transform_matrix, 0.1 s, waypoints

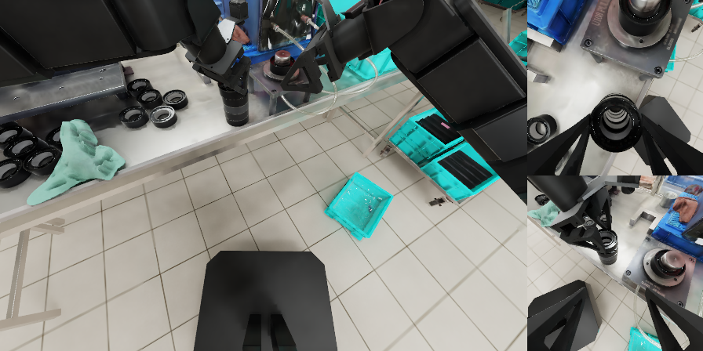R 567 -37 151, 32 67 -67, 91 -42 0, 85. L 599 99 106, 34 -24 -91, -58 -81 0, 66. Base. Camera 219 27 343, 49 -1 -87, 1 -100 2
right matrix: 0.283 0.906 0.315 0.567 0.608 -0.424 0.671 -0.037 0.742 0.002 -0.671 0.151; gripper: 0.085
left matrix: 0.736 -0.583 0.343 0.599 -0.530 -0.812 -0.244 0.099 0.421 -0.002 -0.907 0.106; gripper: 0.066
base: 0.000 0.000 0.000

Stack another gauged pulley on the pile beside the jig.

right matrix: 0.281 0.908 0.312 0.567 0.606 -0.419 0.676 -0.038 0.744 -0.001 -0.668 0.150; gripper: 0.086
left matrix: 0.731 -0.591 0.342 0.599 -0.536 -0.807 -0.248 0.098 0.423 -0.002 -0.906 0.106; gripper: 0.097
